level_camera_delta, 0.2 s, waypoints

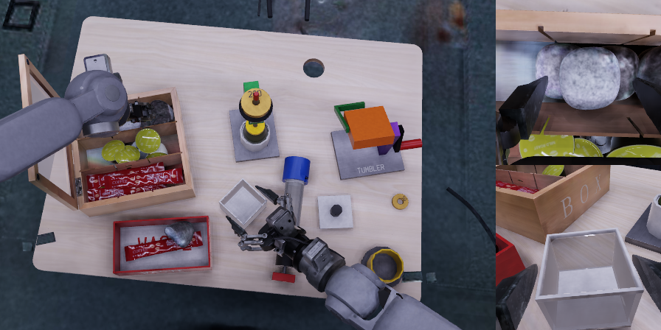R -11 1116 254, -67 39 64, 69 0 72, 86. L -258 1115 432, -5 97 26, 98 0 20, 75. Camera 1165, 0 96 29, 100 0 0

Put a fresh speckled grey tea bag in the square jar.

R500500501499500501499 L499505500499501500459
